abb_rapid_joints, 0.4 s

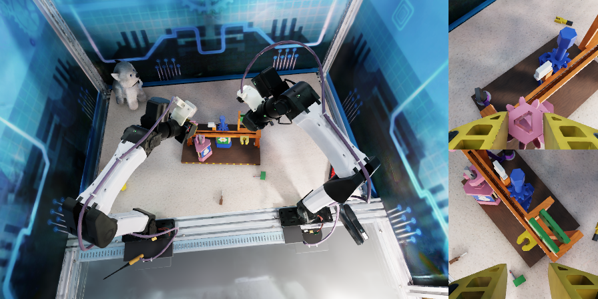R joints 34 86 104 -78 -5 -9, 272 -107 311, 37 35 -86, 71 -71 2, 28. L joints -27 73 68 -36 13 13, 312 102 254, 54 -53 -65, -72 -70 -3, 23. Camera -185 9 982, 46 -2 -89, -9 -100 -2
T_ROB_R: MoveAbsJ [33.7,85.9,103.8,-78.0,-4.6,-9.2], vmax, fine, tool0;
T_ROB_R: g_MoveTo 28.2;
T_ROB_L: MoveAbsJ [-27.0,73.0,67.6,-36.3,13.5,13.2], vmax, fine, tool0;
T_ROB_L: g_MoveTo 23.3;

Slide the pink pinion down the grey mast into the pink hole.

T_ROB_R: g_MoveTo 28.6;
T_ROB_L: MoveAbsJ [-28.8,75.5,67.2,-35.0,14.4,15.1], vmax, fine, tool0;
T_ROB_L: g_MoveTo 0.0;
